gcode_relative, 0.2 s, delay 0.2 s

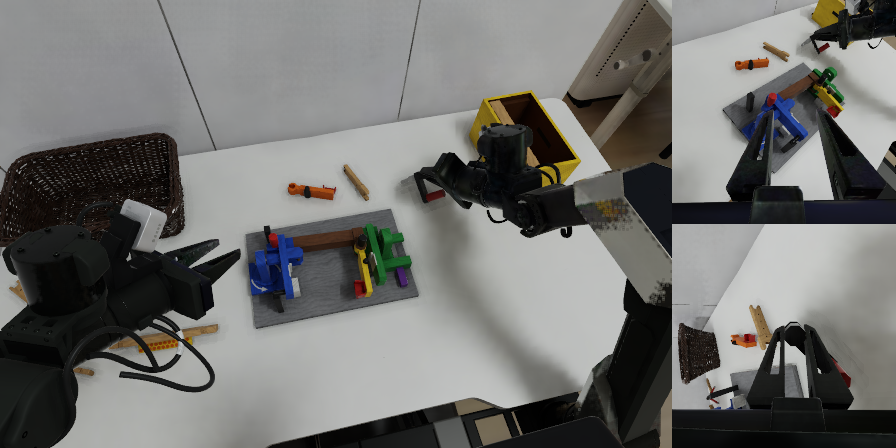R 461 -224 60, 73 39 -56, -25 -61 -75, 15. L 297 132 218, 56 -70 -44, -67 -69 27, 35. Camera 43 44 671, 49 -11 -86, -22 -98 0

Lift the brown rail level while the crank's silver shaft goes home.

T1 G91 G1 X-27.3 Y8.9 Z2.1 A10.9 B6.9 C1.2 S0.0
T2 G91 G1 X17.6 Y-30.0 Z-25.8 A6.7 B-0.9 C-12.1 S34.4
